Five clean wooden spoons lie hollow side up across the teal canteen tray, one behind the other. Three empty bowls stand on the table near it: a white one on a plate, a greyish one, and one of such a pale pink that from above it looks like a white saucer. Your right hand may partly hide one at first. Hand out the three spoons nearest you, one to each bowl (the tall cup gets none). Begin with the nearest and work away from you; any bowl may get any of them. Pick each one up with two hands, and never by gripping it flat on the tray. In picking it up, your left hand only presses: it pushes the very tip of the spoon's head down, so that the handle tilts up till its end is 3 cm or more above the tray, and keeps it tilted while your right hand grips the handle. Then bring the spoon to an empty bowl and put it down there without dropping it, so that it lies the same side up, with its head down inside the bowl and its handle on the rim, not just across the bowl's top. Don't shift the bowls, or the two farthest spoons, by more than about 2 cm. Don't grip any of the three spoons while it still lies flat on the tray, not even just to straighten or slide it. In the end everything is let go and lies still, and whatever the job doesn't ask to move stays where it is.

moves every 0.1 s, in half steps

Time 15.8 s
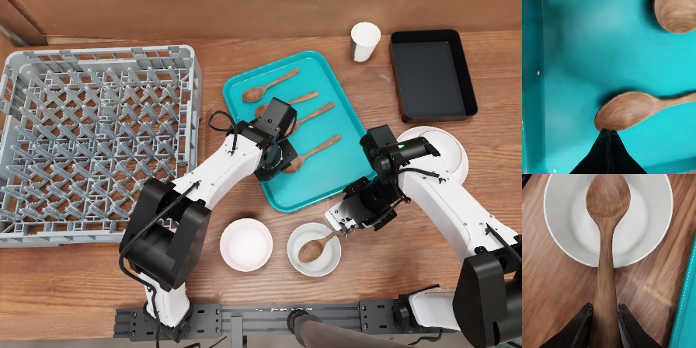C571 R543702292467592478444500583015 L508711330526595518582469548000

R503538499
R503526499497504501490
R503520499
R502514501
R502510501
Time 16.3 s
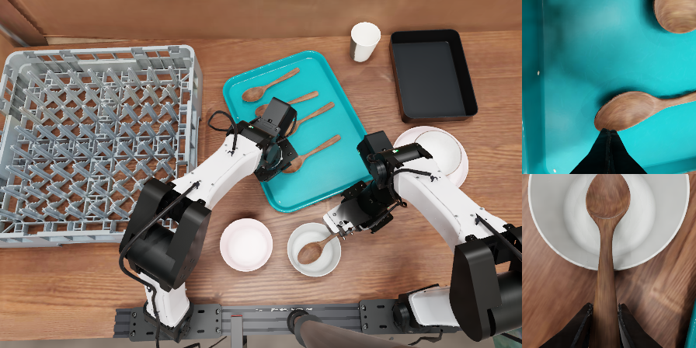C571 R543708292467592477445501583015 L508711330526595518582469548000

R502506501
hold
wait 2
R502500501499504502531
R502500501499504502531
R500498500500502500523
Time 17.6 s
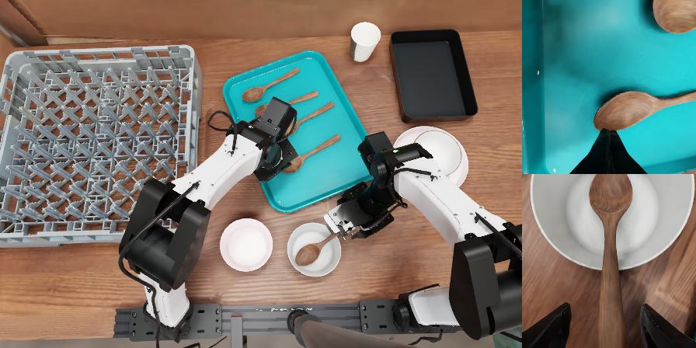C571 R544706291467591476447503585045 L508710330526595518582468548000

R513374569522500505506
R518374582515498505506
R502426608509496504506
R483472637508494506500
R468506650506494505505
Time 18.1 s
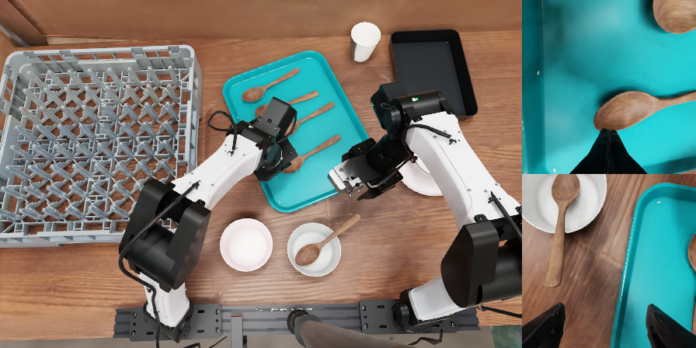C571 R544690312465592483448496585053 L508710330526595518582468548000

R462514649508496508500
R458516648509496510505
R452518647510496513500
R457532627510496513505
R459546607508498512500
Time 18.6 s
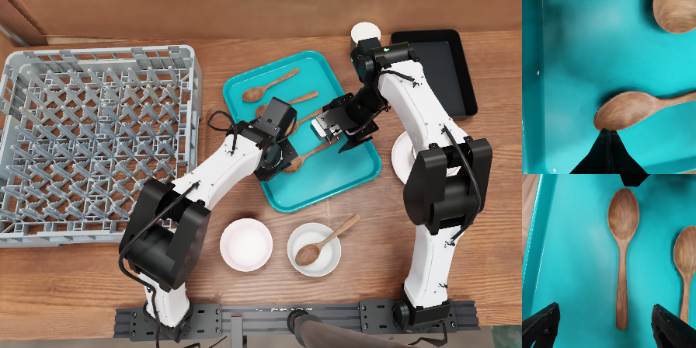C571 R538698341462591486448491585061 L508710330526595518582468548000

R473558556501498512500
R482564521496498509500
R487544499498498510506
R488530492499498508506
R491522491497498507506
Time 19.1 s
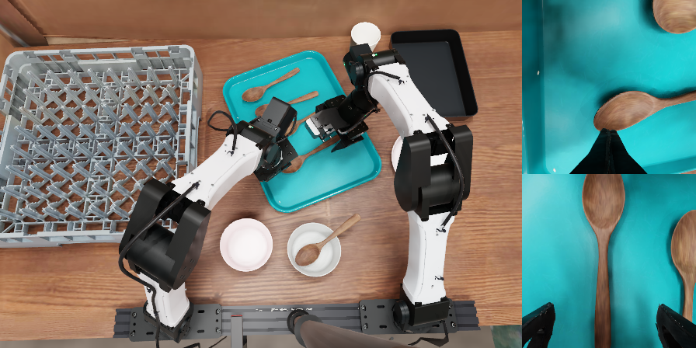C571 R536709346459590486449490585067 L508710330526595518582468548000

R490516493498498505500
R491510496498496505500
R491508496498496505500
R490506498498498505500
R490506498
R491506496
R493506497
R493506497
R493506497
R493506497
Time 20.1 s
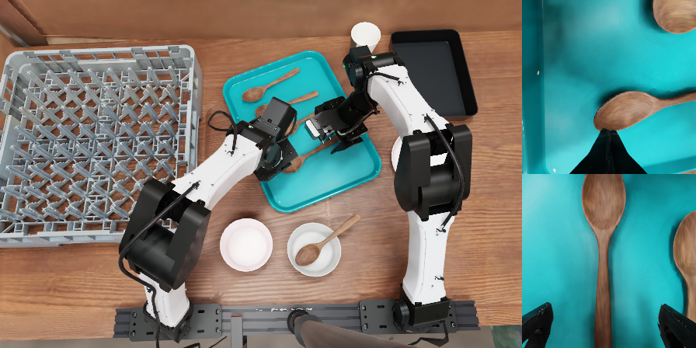C571 R535710346458590486449489585069 L508710330526595518582468548000

R493506497
R493506497
R495506498
R496502498
hold
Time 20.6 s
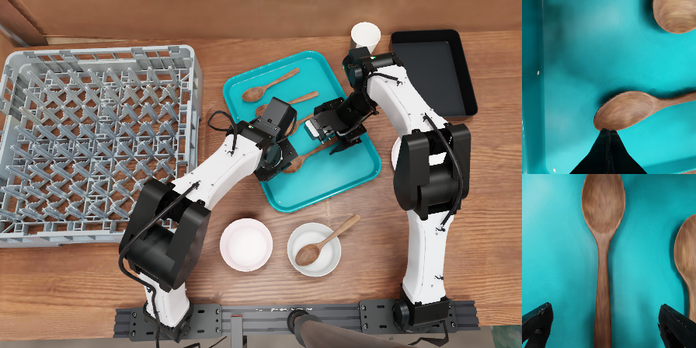C571 R535710345457589485449490585069 L508710330526595518582468548000

hold
L499508497497500501500
L498516495495500502500
L497524492494500504500
L495532491491500505500
L495538491490500507500
L494546489488500508500
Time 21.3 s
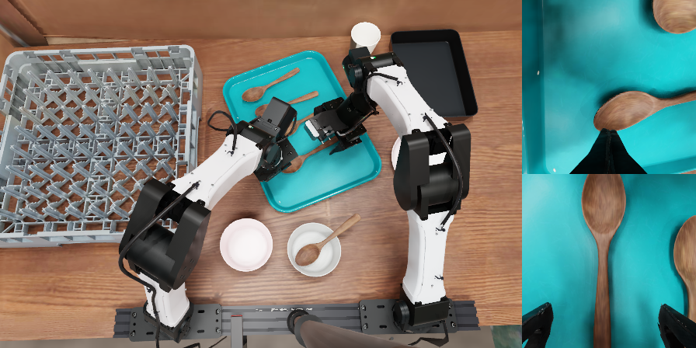C571 R535710345456589485448489585069 L508711330526595518582468548000

L494550489488500508500
L493554486485500509500
L494548489488500508500
L496544489489500506500
L496538489490500507500
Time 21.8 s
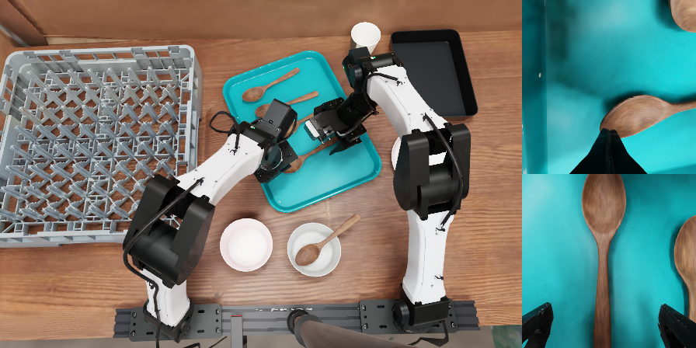C571 R535710345456589485448489585069 L508713330525596516582471549000

L496536489491500505500
L495536491491500505500
L496536489491500505500
L496536489491500505500
L495536491491500505500
L496536489491500505500
L496536489490500507500
L495536491490500507500
L495536491491500505500
L498536490491500505500
L498536490491500505500
L496536489491500505500
L496534489491500505500
L496536489491500505500
L496536489491500505500
L496534489491500505500
L496534489491500505500
L496536489491500505500
L495534491491500505500
L496536489491500505500
L495536491491500505500
L495536491491500505500
L495534491491500505500
L495534491491500505500
L494542489489500506500
L495548487488500508500
L493556486485500509500
L492558483485500509500
L494552484487500510500
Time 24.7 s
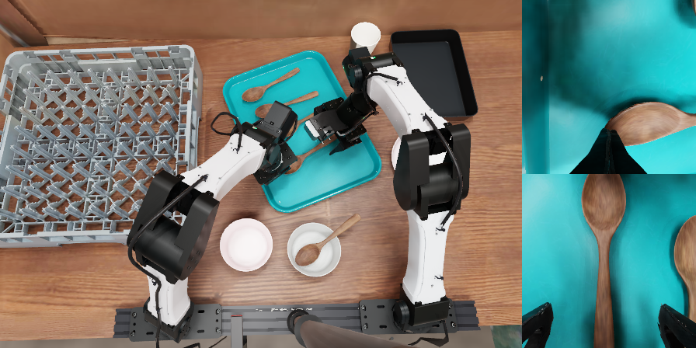C571 R535710345456589485448489585069 L507717329523596513583473550000

L493546486488500508500
L495542487488500508500
L495540487489500506500
L499520493494500504500
L503500499500500500500
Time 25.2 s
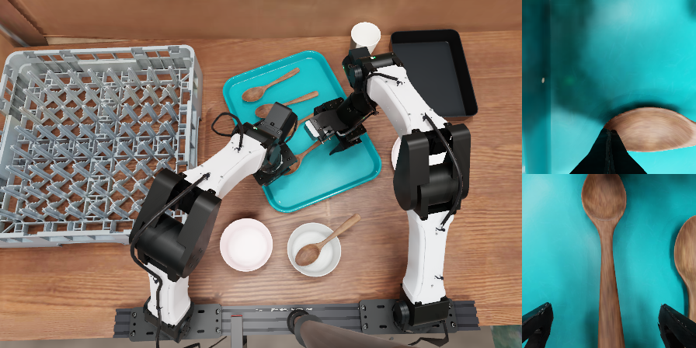C571 R535710345456589485448489585069 L507718328522597512583475550000

hold
hold
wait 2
R501502503500500500485
R500504504500500500485
R499506508500498500477
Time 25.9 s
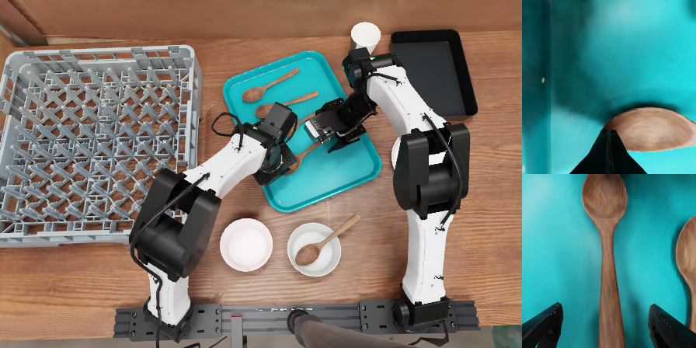C571 R535711345457589484448490585052 L507718328522597512583475550000

R498504510502498501484
R498498514504500500460
R498490514506498501460
R498488514506500501478
R497488516506500501487
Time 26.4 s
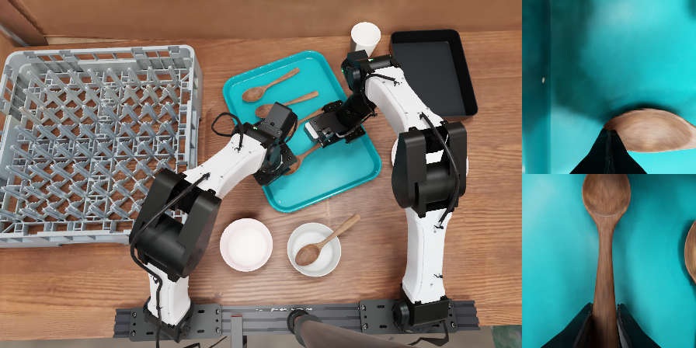C571 R535713345457589483448492585013 L507718328522597512583475550000

R498488514506498501487
R498488514506500501487
R498488514506500501490 L508438527507500494500
R498488514506500501490 L517374556515500491500
R496424529519500502490 L515378605518502488500
R493360541531498505490 L500414638519502487500
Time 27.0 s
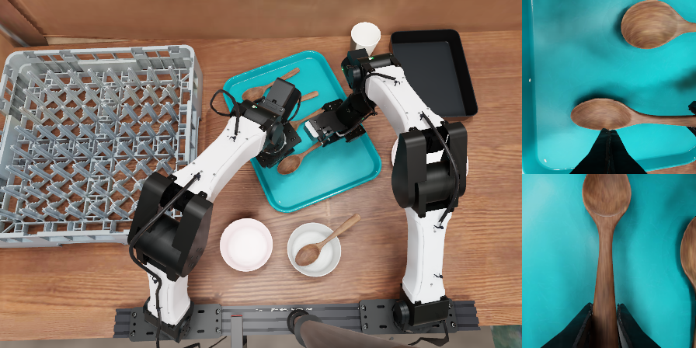C571 R535710346457589483448491585013 L509701339526595519581468549000

R485324519531500505490 L483476626512502488500
R479308493530500502490 L481534597503506493500
R459348434518500499490 L487570544496510494500
R441396391511500496490 L492572518498510490500
R429442359505502494490 L496540505506510487500
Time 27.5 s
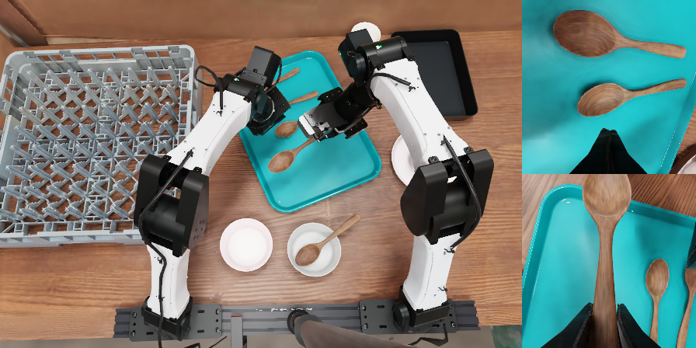C571 R527686335456589489446484583013 L506702356533590527578458547000

R430464357506506492490 L494518493508508486500
R436468362507510490490 L497502492509508489500
R440464364507514490490 L499488493508506492500
R442470374509514491490 L499512493499506497500
R444478379509516491490 L497548488491506500500
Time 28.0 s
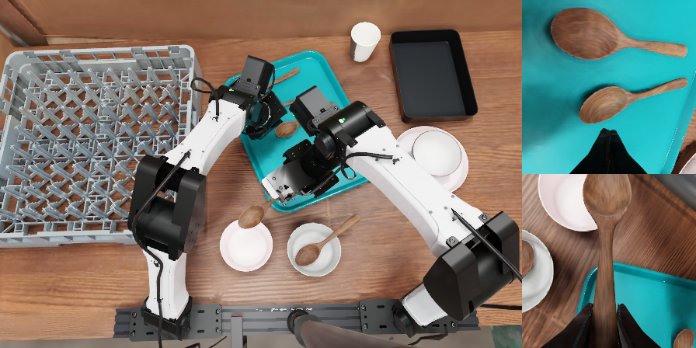C571 R510683304460591489443484580013 L506704356538588530576452544000

R461500410509518491490 L495550487490504502500
R478516442507518490490 L494548489490504502500
R497522477507518490490 L493546490490504502500
R506522496509516491490 L493544490490504502500
R509510504509512495490 L493542490490504502500
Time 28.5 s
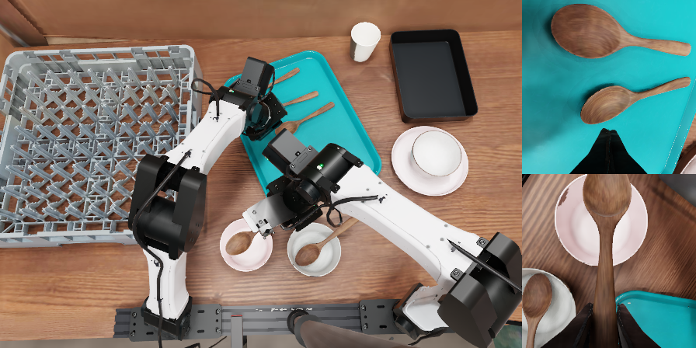C571 R505689293465593492446487583013 L506705356538588529576452544000

R508502506508508497490 L493542490492504503500
R506508505504506495490 L495540491492504503500
R506520507501504492490 L495540491492504503500
R506518505501502492490 L493540490492504503500
R505514504502502495490 L493540490492504503500
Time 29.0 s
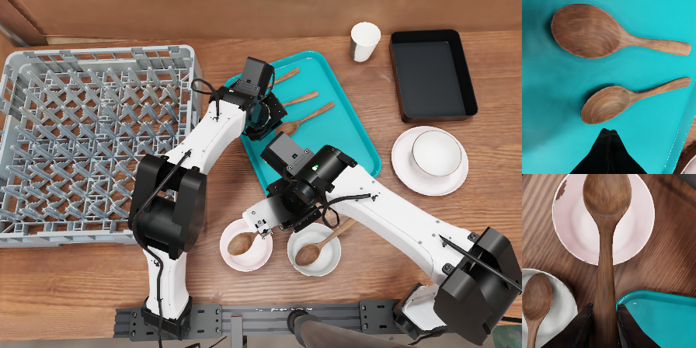C571 R505692293467594491447490584013 L506705356538588529576452544000

R505504504504502495490 L493540490492504503500
R505500504505502498490 L493540490490502502500
R505498504505502498490 L495540491490502502500
R505498504505502498490 L495536491492502503500
R505498504505502498490 L495528491495502502500
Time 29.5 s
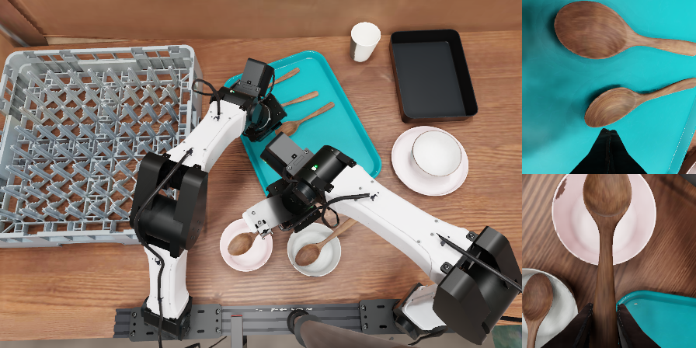C571 R505692293468594491447490584013 L506707355538588527577454544000

R505498504505502498490 L497526492495502502500
R505498504505502498490 L496526494495502502500
R503498503 L496522494
R501496503 L496522494
R501494503 L496522494
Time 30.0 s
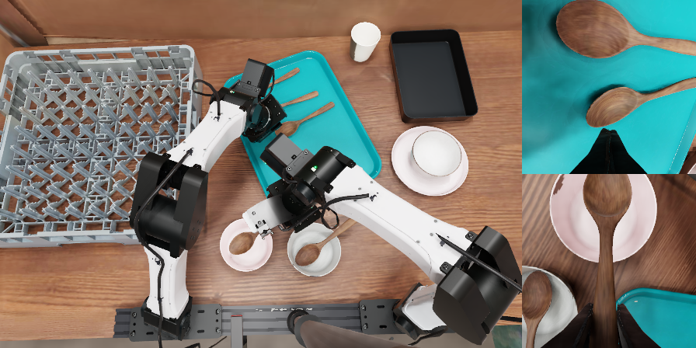C571 R506693294469595492447490584013 L506708355538589527577454544000

R501494503 L496522494
R500494500 L496522494
R499494502 L496522494
R500494500 L497518497
R500494500 L498510499
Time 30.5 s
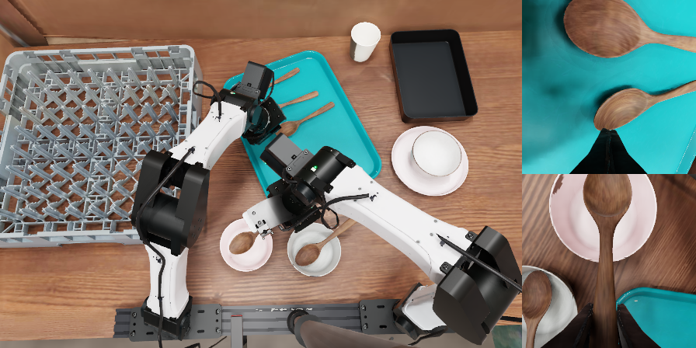C571 R506693294469595492447490585013 L505710355537589525578455545000

R500494500
R499492502
R499492502
R499492502
R499492502
R499492502
R499492502
R500492500
R499516502502498501490
R498540504502496501490
R502562501498494499490
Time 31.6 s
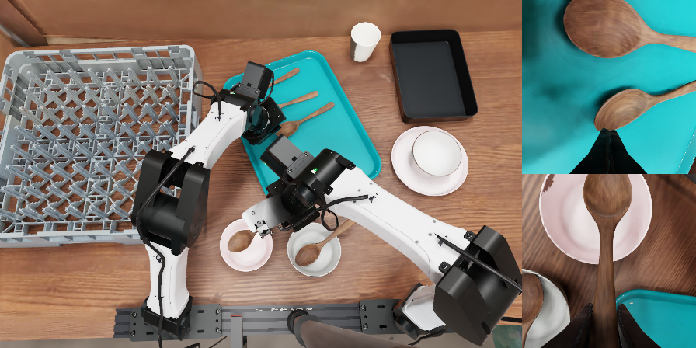C571 R505695295467594494448487584013 L505710355537589525578455544000

R503572499497490497490
R503568499495488496490
R504562500494488493490
R505548498494490495490
R503540499495490496490
